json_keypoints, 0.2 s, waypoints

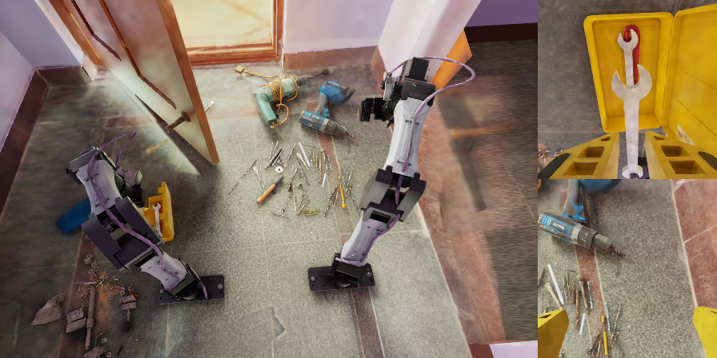R 420 -385 262, 48 -6 -87, -15 -99 -1, 94. L 232 372 133, -4 -11 -99, 15 -98 10, 19. Camera -142 -7 964, 47 -3 -88, -8 -100 -1
{"right": {"points": [362.4, -377.3, 366.8, 428.6, -328.1, 262.6, 412.0, -441.1, 261.3]}, "left": {"points": [236.7, 384.6, 251.9, 234.5, 352.6, 134.7, 228.7, 390.6, 130.7]}}

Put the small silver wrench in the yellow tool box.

{"right": {"points": [362.9, -376.9, 366.7, 429.3, -328.2, 262.3, 412.6, -441.4, 261.6]}, "left": {"points": [240.8, 383.0, 202.0, 238.1, 361.3, 83.6, 235.1, 381.0, 81.8]}}
